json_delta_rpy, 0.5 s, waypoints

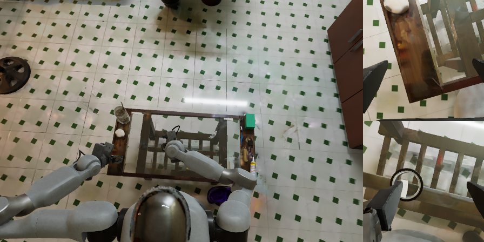R 432 17 68, 36 8 -93, 21 -98 0, 77. L 332 327 173, 40 -12 -91, -29 -96 -1, 98. Camera 44 -40 1473, 36 0 -93, 3 -100 1

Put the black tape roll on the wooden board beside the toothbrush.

{"right": {"position": {"x": -10.2, "y": 38.4, "z": -9.6}, "rotation": {"roll": -0.3, "pitch": 1.6, "yaw": 0.9}}, "left": {"position": {"x": -0.1, "y": -0.1, "z": -0.3}, "rotation": {"roll": -0.2, "pitch": 0.1, "yaw": -0.2}}}
